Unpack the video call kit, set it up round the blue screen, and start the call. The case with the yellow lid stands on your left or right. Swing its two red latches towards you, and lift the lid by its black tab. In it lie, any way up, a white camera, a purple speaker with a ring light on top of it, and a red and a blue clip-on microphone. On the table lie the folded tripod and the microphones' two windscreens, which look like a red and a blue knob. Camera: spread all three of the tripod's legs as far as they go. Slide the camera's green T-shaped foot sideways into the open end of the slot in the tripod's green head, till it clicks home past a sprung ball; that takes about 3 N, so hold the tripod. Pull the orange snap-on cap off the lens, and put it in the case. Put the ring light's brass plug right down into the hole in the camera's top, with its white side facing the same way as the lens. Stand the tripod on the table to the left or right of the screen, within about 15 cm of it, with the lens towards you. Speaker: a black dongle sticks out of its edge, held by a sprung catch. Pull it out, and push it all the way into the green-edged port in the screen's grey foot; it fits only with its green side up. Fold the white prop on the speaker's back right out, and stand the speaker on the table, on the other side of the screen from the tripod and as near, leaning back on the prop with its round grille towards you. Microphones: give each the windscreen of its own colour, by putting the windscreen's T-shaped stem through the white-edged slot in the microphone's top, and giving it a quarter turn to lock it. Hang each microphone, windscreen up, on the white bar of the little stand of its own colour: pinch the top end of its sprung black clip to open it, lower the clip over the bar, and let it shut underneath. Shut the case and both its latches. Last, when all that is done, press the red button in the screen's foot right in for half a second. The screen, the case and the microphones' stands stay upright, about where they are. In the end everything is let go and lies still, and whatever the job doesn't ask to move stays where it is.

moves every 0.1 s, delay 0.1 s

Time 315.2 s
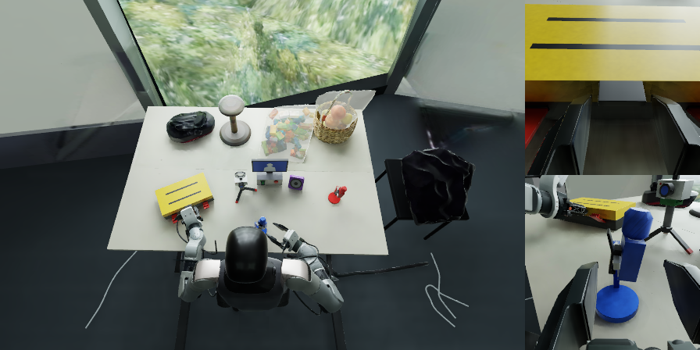C562 R508778335418502557557500582047e561760268 L420788363462533587591499540040e435773277

L498498500
L503492491
L508487481
L519487477500502500500
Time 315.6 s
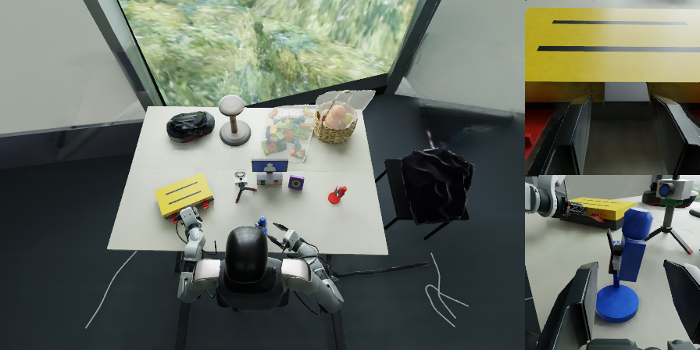C562 R508778335418502557557500582047e561760268 L420787361461532586591500541040e435772275

L525490478501504500500
L541504488502510500500
L553516497503515501500
L551519507504516501500
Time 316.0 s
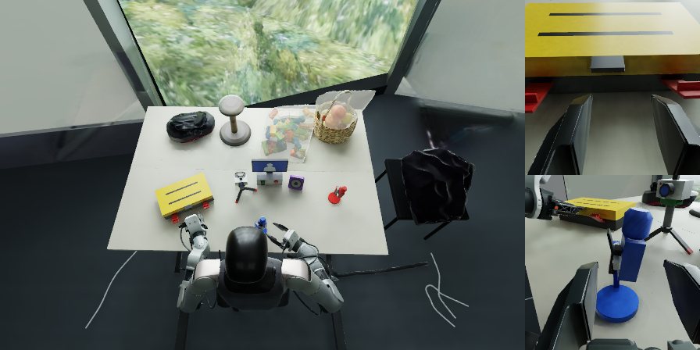C562 R508778335418502557557500582047e561760268 L429786355467532589594499535040e437771268

L542521509502514501500
L525514506501508501500
L513507502500504500500
L506503500
